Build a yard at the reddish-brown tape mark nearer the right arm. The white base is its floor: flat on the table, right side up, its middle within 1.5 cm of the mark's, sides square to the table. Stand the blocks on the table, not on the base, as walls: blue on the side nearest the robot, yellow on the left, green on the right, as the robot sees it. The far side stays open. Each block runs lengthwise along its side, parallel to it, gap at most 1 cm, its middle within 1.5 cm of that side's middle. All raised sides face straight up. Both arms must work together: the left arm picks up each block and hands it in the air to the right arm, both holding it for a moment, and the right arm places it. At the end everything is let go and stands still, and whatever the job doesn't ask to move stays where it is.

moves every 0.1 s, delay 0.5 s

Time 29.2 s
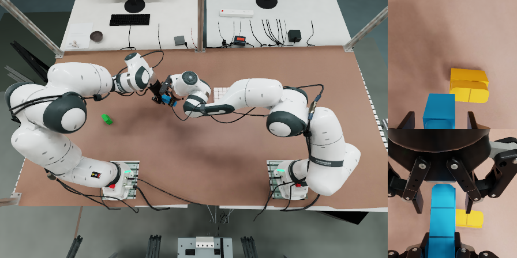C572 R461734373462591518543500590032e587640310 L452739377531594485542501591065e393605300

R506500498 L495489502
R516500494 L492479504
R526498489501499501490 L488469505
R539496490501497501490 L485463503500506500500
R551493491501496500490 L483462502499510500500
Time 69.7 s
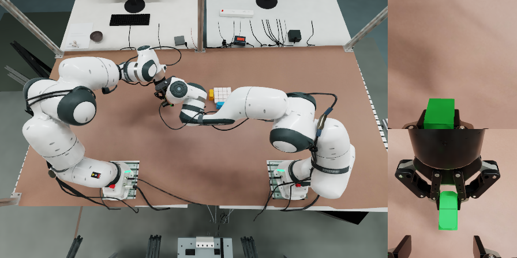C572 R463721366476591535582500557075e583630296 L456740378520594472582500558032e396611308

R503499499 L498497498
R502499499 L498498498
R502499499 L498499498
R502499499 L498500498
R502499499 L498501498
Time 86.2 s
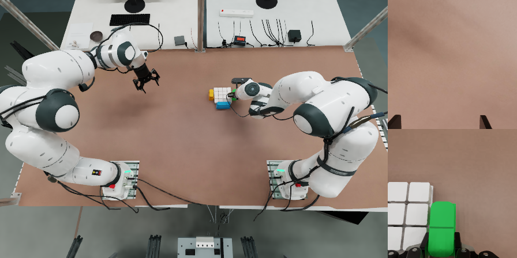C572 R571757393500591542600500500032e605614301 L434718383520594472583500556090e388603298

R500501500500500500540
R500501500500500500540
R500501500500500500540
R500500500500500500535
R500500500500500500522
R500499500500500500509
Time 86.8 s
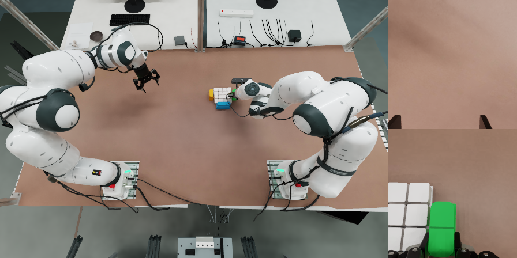C572 R571757394500591542600500500037e605614301 L434718383520594472583500556090e388604298

hold
hold
hold
hold
hold
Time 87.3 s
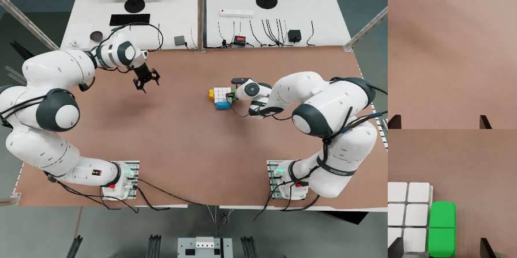C572 R571757394500591542600500500090e605614301 L434718383520594472582500557090e388604298

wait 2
R501493499
R501486498
R502473497
R503461494
R504451490
R505446485
R501448476497499499500
R497452469497499499500
R489461463496499500500
R483469458496499500500
R478478456496499500500
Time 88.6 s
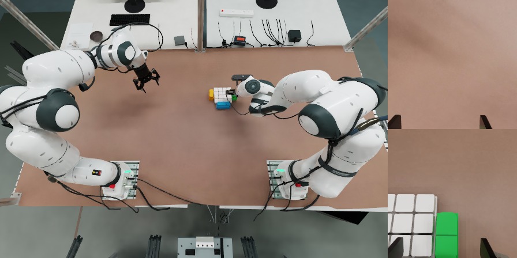C572 R570749396500590544600500499090e608610298 L434718383520594472582500557090e388604298

R474484455496500500500
R475488457496501500500
R478490461497502500500
R483491466497502500500
R492492474497502499500
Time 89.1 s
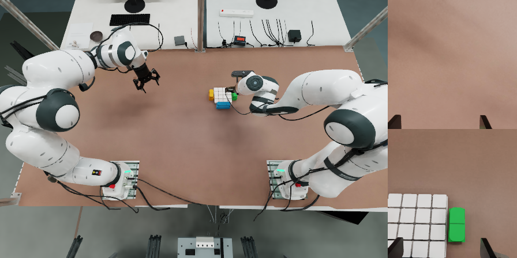C572 R565733389500589545600500500090e617602290 L434718383520594472582500557090e388604298

R495492478
R497492480
R496492481
R496492481
R496493482
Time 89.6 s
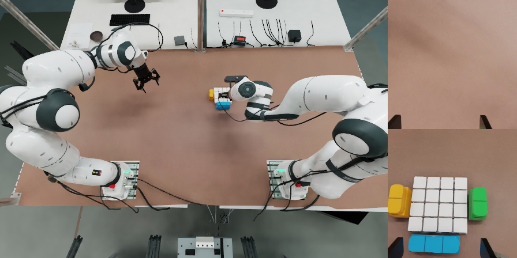C572 R554731378499590544600500501090e618600285 L434718383520594472582500557090e388604298

R496493482
R496493482
R497493483
R499493485
R501493488
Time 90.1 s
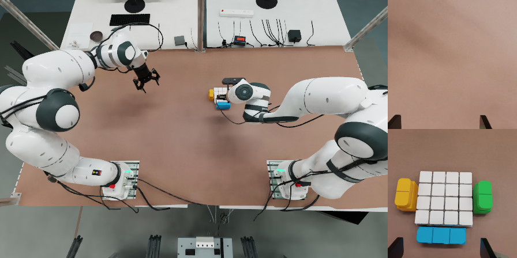C572 R551730375500590544600500501090e618599283 L434718383520594472582500557090e388604298

R502493489
R503494490
R503494490
R503494490
R502494491
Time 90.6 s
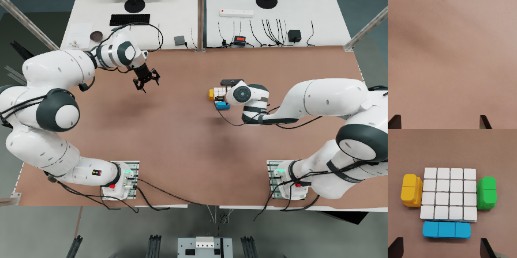C572 R549729372500590544600500501090e618599283 L434718383520594472582500557090e388604298

R502496493
R503499495
R504501498
R503502500
R502502501
R500501502
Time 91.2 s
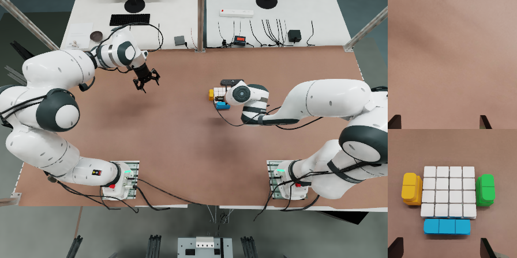C572 R549728371501590543600500499090e619599282 L434718383520594472582500557090e388604298

R499500502
R498500501
R497500501
R497500501
R498500501
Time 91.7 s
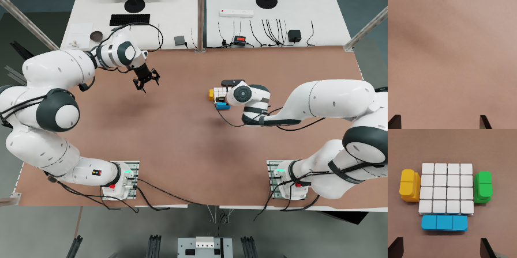C572 R550728369501591542600499499090e620598281 L434718383520594472582500557090e388604298

R498500502
R498500502
hold
hold
hold
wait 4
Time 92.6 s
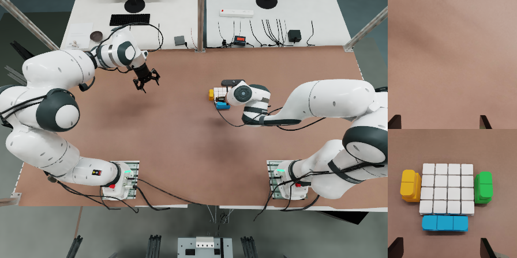C572 R550727370501591542600499500090e620598281 L434718383520594472582500557090e388604298

hold
hold
hold
hold
hold
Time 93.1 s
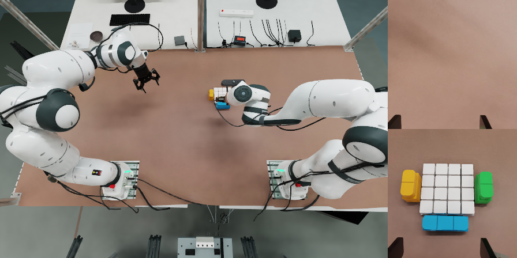C572 R550727370501591542600500500090e620598281 L434718383520594472582500557090e388604298

hold
hold
hold
hold
hold
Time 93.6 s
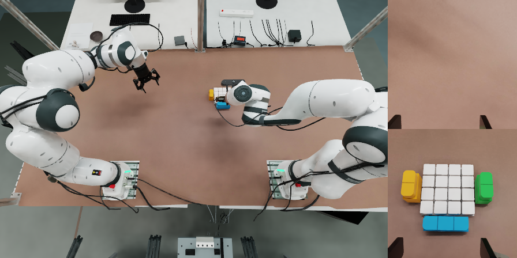C572 R550727370500591542600500500090e620598281 L434718383520594472582500557090e388604298

done
